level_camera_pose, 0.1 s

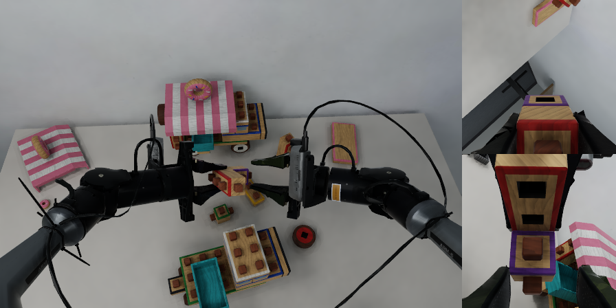R 52 573 320, -90 30 30, 1 -69 72, 41. L -22 585 323, 82 43 37, 1 -67 74, 31. Camera 800, 0 84 54, 100 0 0
R513643330410530530501431572041 L494646331582543537501433574031

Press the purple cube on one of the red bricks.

R517637334413527542510427568041 L494646331582543537501433574000
